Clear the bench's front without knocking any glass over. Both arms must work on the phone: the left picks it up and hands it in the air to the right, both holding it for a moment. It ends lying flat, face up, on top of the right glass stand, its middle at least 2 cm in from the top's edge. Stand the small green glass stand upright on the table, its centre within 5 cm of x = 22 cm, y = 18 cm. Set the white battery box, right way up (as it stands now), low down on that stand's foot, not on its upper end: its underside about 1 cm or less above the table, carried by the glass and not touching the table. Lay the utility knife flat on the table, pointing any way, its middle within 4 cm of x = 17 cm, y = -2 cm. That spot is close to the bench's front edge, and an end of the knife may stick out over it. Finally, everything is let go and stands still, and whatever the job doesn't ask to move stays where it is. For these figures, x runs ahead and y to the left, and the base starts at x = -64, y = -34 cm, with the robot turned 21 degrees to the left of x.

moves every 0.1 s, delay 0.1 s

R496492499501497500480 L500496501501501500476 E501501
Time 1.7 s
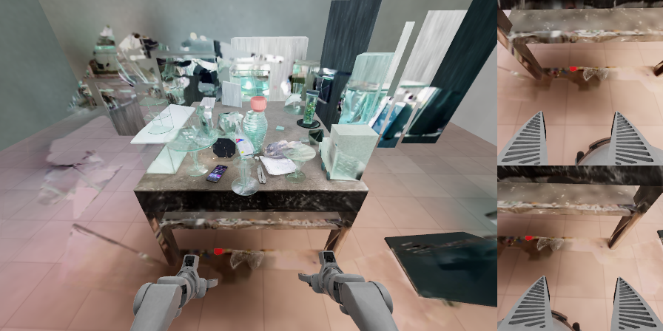C536 R565710349504586551600496499119e552606228 L449712345502588548600499497119e437606228 E500536

R493482498502494500480 L501491502503502500475
R487468494503488500493 L501483502505503500490
R483457492504483500500 L501478503506504499500
R482449491505481501500 L501471504508506499500
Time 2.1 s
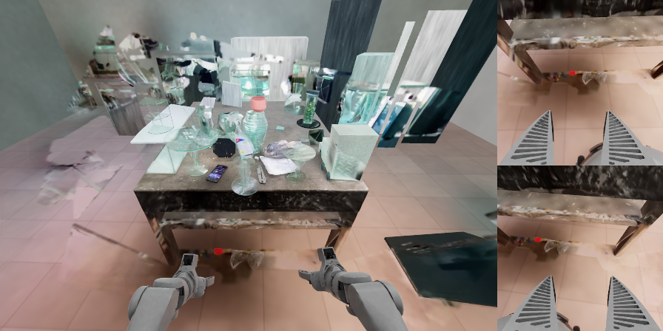C536 R560699349496583555599497511098e558606223 L449707346504585552600499494092e435605225 E500536

R480445490505480501500 L501467504510506499500
R477444489505479502500 L501465504510506499500
R477444489505479502500 L501465503510507499500
R481444491505480502500 L501464504510507498500
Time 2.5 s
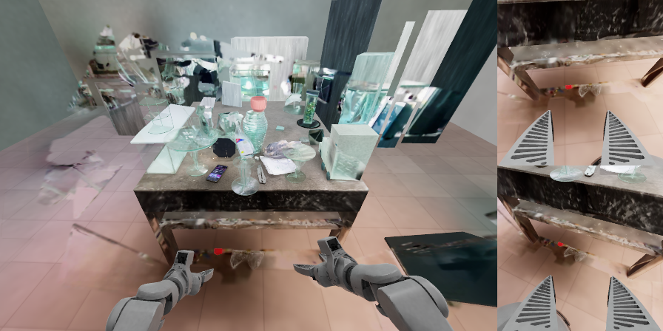C536 R551679347480579558593498536098e572604216 L450696348509579561599499487092e430603217 E500536

R479444491504479502500 L502465503510507498500
R479444491504479502500 L502464504510506498500
R479442493504479503500 L502464504510506497500
R477441495505479504500 L503465504509507497500
